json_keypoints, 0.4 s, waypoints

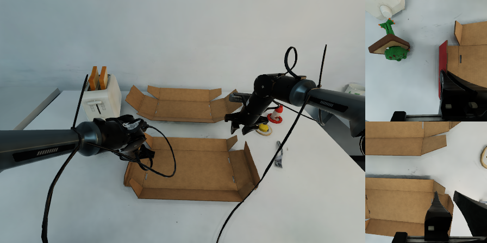R 413 -191 99, 18 7 -98, -1 -100 -7, 38. L 321 194 66, 34 24 -91, -4 -96 -26, 2. Camera 15 32 512, 73 -2 -68, -1 -100 2
{"right": {"points": [391.7, -199.0, 216.6, 413.3, -162.2, 100.8, 412.5, -219.7, 96.7]}, "left": {"points": [279.5, 165.9, 174.8, 320.4, 183.5, 62.8, 321.2, 205.1, 68.7]}}

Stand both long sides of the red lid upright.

{"right": {"points": [388.8, -198.3, 217.1, 408.2, -162.0, 100.8, 407.5, -219.6, 97.0]}, "left": {"points": [277.5, 167.8, 176.1, 319.0, 184.9, 64.4, 319.7, 204.2, 69.4]}}
